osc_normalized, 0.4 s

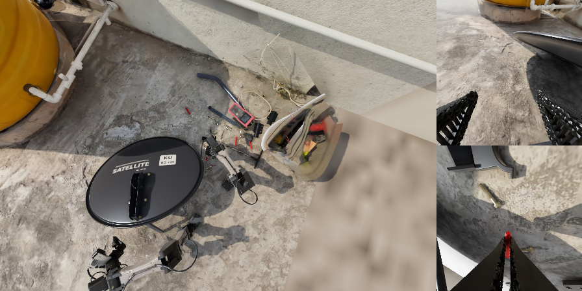R 246 -229 55, 24 27 -93, -86 -39 -33, 9. L 278 497 297, 83 -4 -55, -2 -100 4, 94. Camera 95 -166 1301, 12 -12 -99, -74 -68 0

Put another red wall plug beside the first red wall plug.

[0.328, -0.215, 0.276, -0.178, -0.105, 0.313, 1.00, 0.000, 0.000, 0.000, 0.000, 0.000, 0.000, -1.00]
